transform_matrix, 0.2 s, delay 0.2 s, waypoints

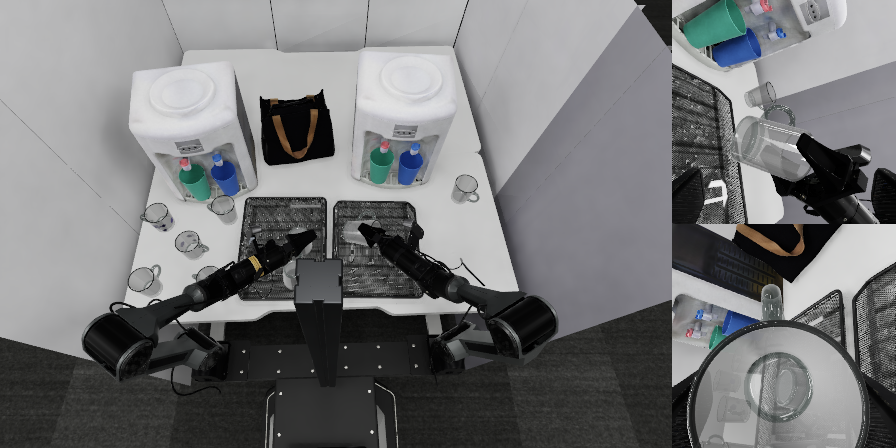R 280 -115 208, 73 60 -32, 4 -50 -86, 70. L 239 54 259, 56 -81 -17, -22 -34 92, 92. Camera -162 -4 1091, 47 -2 -88, -3 -100 1
right matrix: 0.680 0.042 0.732 0.280 -0.618 -0.505 0.603 -0.115 0.395 -0.862 -0.317 0.208; gripper: 0.070
left matrix: 0.800 -0.217 0.560 0.239 0.477 -0.336 -0.812 0.054 0.364 0.916 -0.166 0.259; gripper: 0.092

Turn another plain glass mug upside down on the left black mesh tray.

right matrix: 0.872 -0.012 0.490 0.207 -0.490 -0.044 0.871 -0.043 0.011 -0.999 -0.045 0.253; gripper: 0.029
left matrix: 0.891 0.002 0.453 0.197 0.453 -0.040 -0.891 0.057 0.017 0.999 -0.036 0.259; gripper: 0.093
